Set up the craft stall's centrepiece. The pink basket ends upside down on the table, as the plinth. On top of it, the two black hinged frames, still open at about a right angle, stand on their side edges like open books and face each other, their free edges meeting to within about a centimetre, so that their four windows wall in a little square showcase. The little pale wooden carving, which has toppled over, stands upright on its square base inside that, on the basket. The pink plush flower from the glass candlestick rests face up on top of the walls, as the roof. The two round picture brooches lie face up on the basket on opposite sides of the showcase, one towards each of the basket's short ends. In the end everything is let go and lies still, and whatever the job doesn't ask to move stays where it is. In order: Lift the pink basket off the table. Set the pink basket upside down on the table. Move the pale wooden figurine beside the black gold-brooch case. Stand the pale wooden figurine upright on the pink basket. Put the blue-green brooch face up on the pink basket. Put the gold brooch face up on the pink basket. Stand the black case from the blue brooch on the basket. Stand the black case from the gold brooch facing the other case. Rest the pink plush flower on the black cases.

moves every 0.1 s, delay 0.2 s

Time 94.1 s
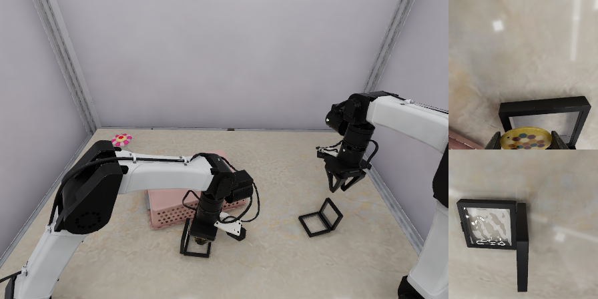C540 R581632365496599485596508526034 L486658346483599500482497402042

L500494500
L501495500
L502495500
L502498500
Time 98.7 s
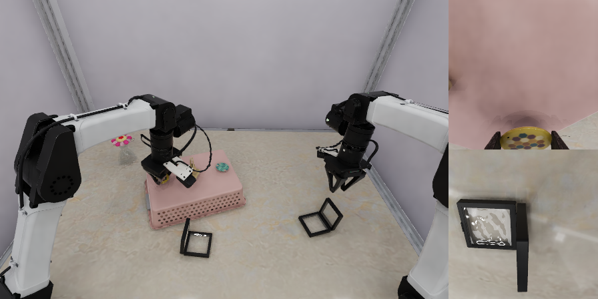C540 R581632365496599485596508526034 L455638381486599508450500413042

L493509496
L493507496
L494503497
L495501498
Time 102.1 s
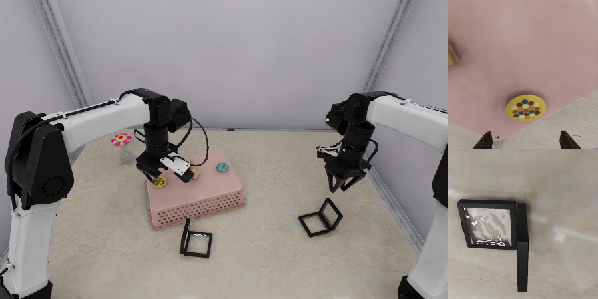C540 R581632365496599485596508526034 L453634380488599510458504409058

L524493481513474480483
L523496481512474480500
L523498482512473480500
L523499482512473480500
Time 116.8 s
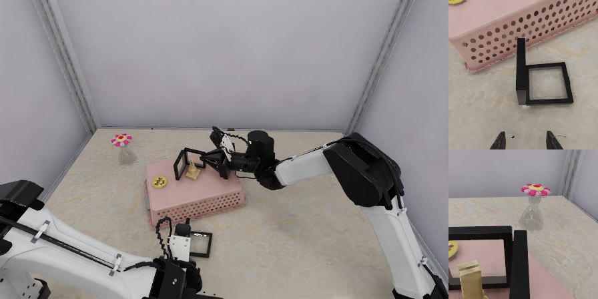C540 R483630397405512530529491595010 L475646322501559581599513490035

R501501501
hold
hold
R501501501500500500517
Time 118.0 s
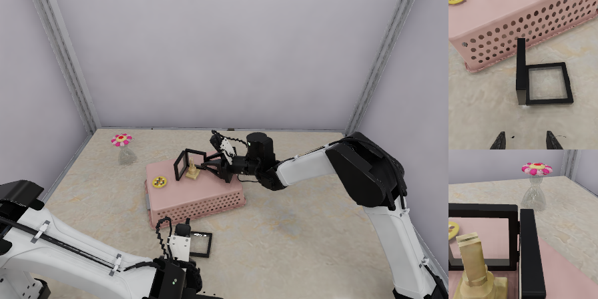C540 R484634396407519530530496595025 L475646322501559581599513490035

R498489503503500503500
R505490501
R512490500
R521488496
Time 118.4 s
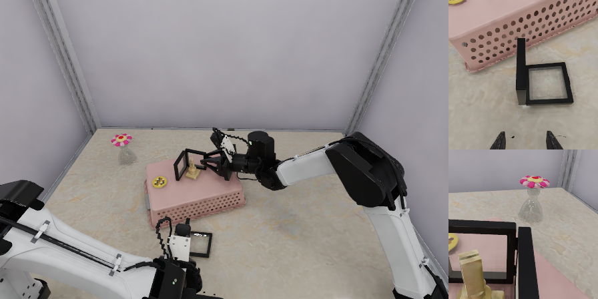C540 R484631397406514531530493595025 L475646322501559581599513490035

R528485492500499500500
R540482491498502498500 L503506511500501499500
R546480494497504498500 L506513521500502498500
R539485496497504498500 L506514522
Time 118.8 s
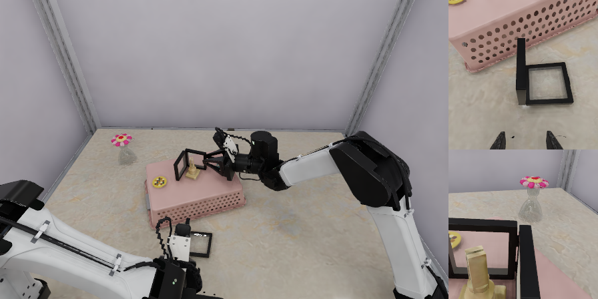C540 R487629396406515531531493595025 L475646322501559581599512490035

R535491497495505497500 L500516524
R531500497492505496500 L499513519500502501500
R531506496490506494500 L498513518
R530505498490506494500 L496512516
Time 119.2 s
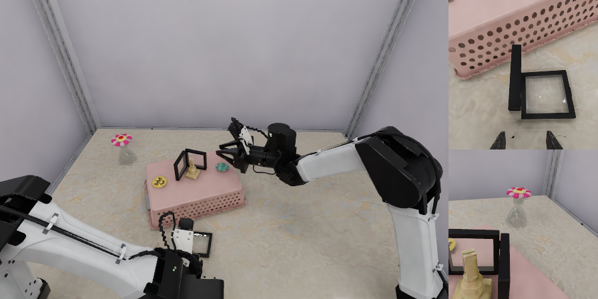C540 R497621396408513536536492593025 L476649328502559581599510490035

R527504499491506495500 L496511514
R524506499492506496500 L496510511500501502500
R522511498491505495500 L497509509
R521513498491505495500 L496509508
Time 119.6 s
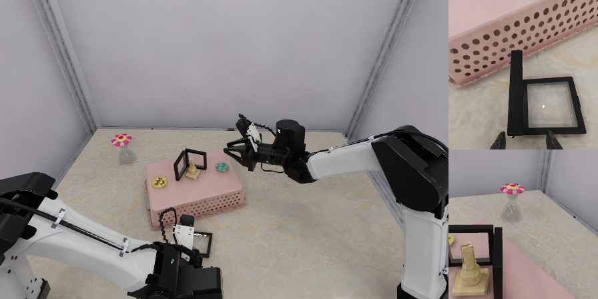C540 R503618396409515540539493592025 L476652332502559581599511489035

R520510498492505496500 L493510507
R520507498493505497500 L490510507500500503500
R518506497493504497500 L490509506500499503500
R516507497493503497500 L492507505
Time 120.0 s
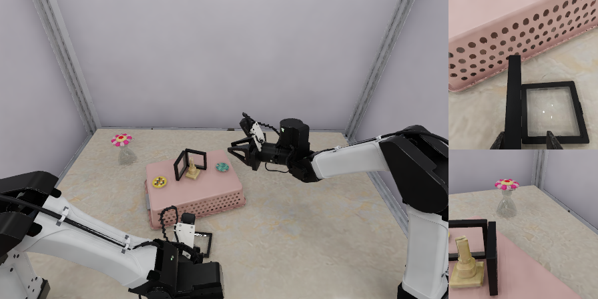C540 R506618396411518542542494591025 L476653334502558581599512489035

R513510497493503497500 L493506503
R512512497493502497500 L494506503
R511513497493502497500 L494505502
R511513496493502498500 L494505502
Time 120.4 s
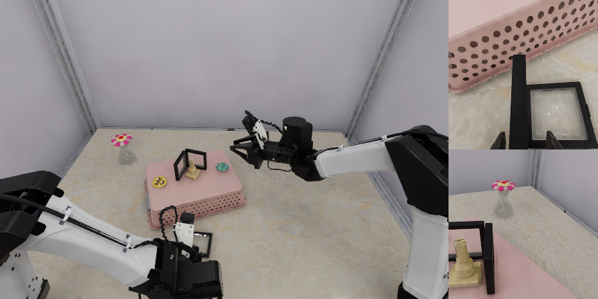C540 R507616397412518543543494590025 L475654335501558581599512490035

R510510497494502498500 L494505502
R506505498496501499500 L496503501
R502501500 L499501501
hold
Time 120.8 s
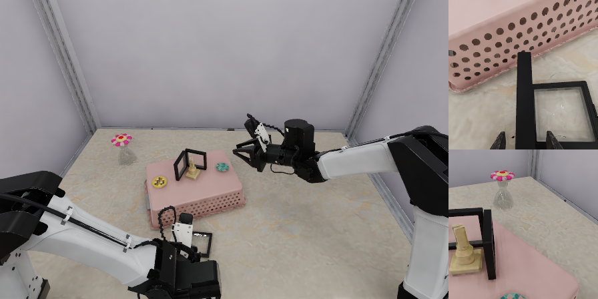C540 R510620396413522543544497590025 L474655336500559581599514490035

hold
hold
hold
L500500500500500500466
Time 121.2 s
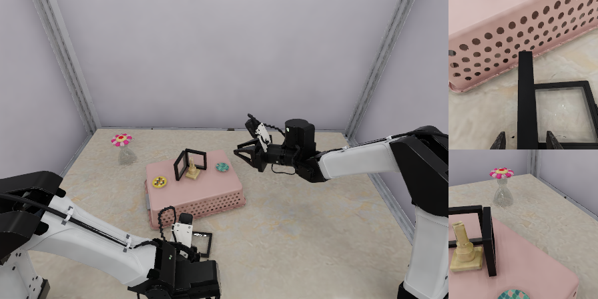C540 R510620396413523543544499590025 L474655336500559581598514490035

L500500500500500500466
L500500500500500500481
L500500500500500500492
L500500500500500500492
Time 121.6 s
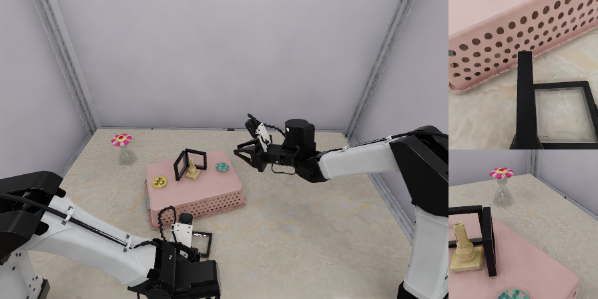C540 R510620396413523543544499590025 L474655336500559581598514490010

L500500500500500500492
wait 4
L496491500499500503492
L492482499499500505492
L492476499493497503492
L495471499486493499492
L503464503482488493492
L507461504479485488492
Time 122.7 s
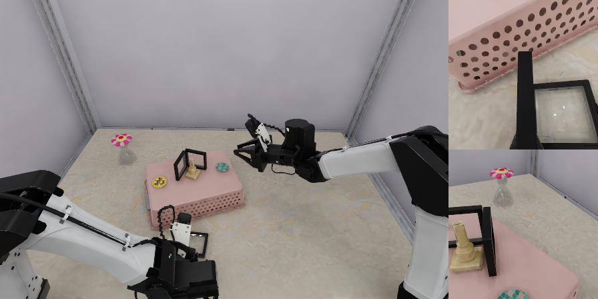C540 R510620396413523543544499590025 L471654336496560580598519490010

L506463504478483487492
L503464503478482487492
L503464503478481487492
L503464503478481487492
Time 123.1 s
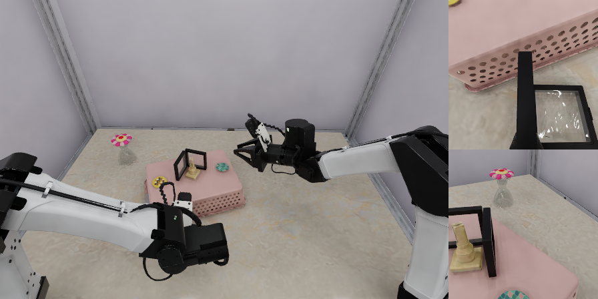C540 R510620396413522544544498590025 L474645339492574567599510501010

L503466503478481486492
L503470502478481487492
L503475501477481488492
L504478500477481488492
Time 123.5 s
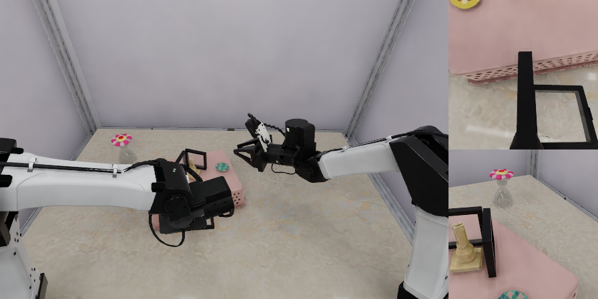C540 R510620396413522544544498590025 L476634344492586551598498519010

L505479501478481487492
L505478501478480486492
L506479502478480485492
L507480503479480484492
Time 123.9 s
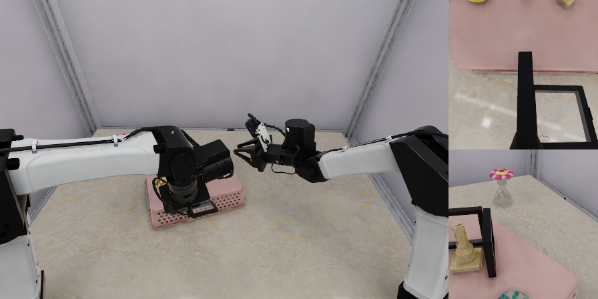C540 R510620396413522544544498590025 L477628348495594533592492537010

L507482503479480484492
L509483504479481483492
L510484506480481482492
L511485507480481481492
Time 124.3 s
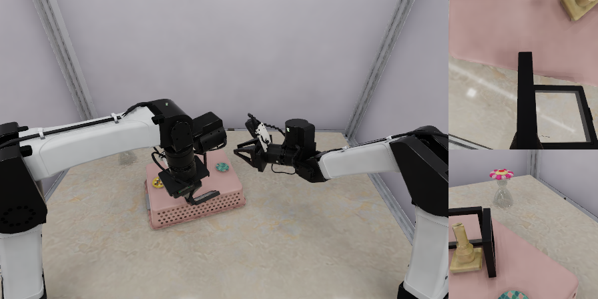C540 R510620396413522544544498590025 L478624354503599516582488556010

L510486509481481480492
L512486510481481479492
L512487512481481479492
L513486514482481478492
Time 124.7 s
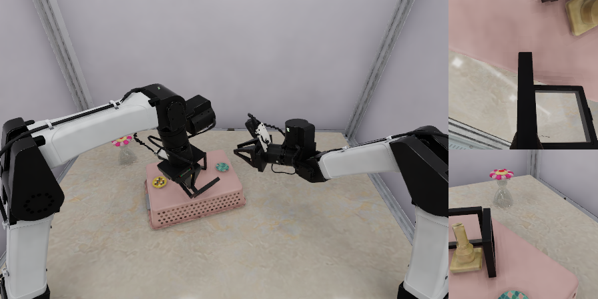C540 R510620396413522544544498590025 L479623360515599503568488572010

L512487516482481477492
L511487516483482476492
L509487520484482475492
L507488520485483476492
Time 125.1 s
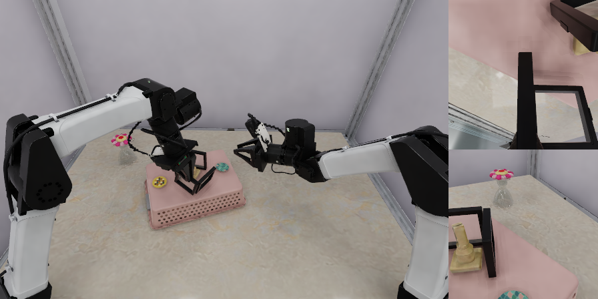C540 R510620396413522544544498590025 L478623366530595491551492586010

L508491513487487480492
L507498507489491485492
L508501502491494488492
L508502501492496489492
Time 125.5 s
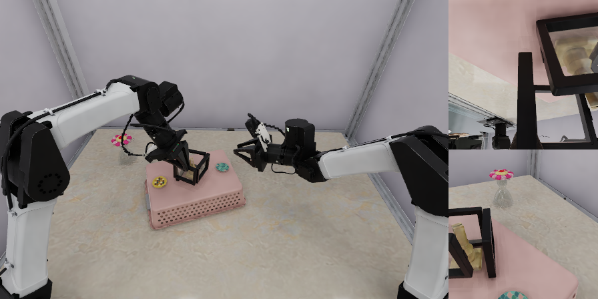C540 R510620396413522544544498590025 L475621374547588489533494594010

L507501502493496490492
L506500503494496491492
L505499503495496492492
L506500498495498493492
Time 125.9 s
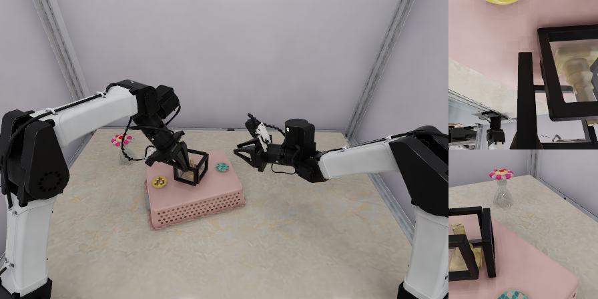C540 R510620396413522544544498590025 L475624376551585487529496595010

L507501495495499494492
L507501493495499495492
L507498494495499495492
L508496495496499494492
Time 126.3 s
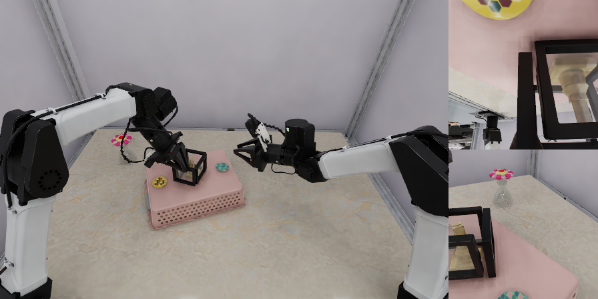C540 R510620396413522544544498590025 L474626377552584487527498596010

L508493495496499494492
L508494495496499494492
L508493495496499494492
L508493495496500494492
